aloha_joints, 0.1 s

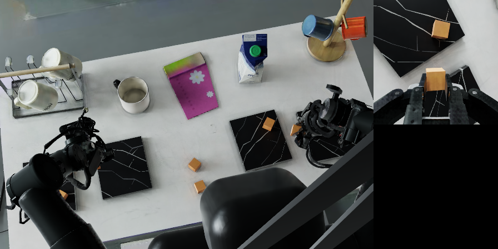R joints 84 -38 -40 75 71 -20 -15, 396 -314 85, 23 10 -97, 88 -45 16, 29. L joints -89 26 47 -73 15 -18 18, 401 298 81, 20 3 -98, 15 -99 0, 28. Camera -71 105 1452, 37 -6 -93, -17 -98 0
[-1.561, 0.447, 0.822, -1.282, 0.266, -0.320, 0.322, 0.31, 1.473, -0.663, -0.702, 1.308, 1.234, -0.341, -0.258, 0.32]

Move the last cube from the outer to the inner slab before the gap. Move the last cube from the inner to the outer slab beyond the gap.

[-1.558, 0.502, 0.845, -1.304, 0.307, -0.320, 0.281, 0.16, 1.479, -0.654, -0.688, 1.353, 1.253, -0.368, -0.217, 0.16]
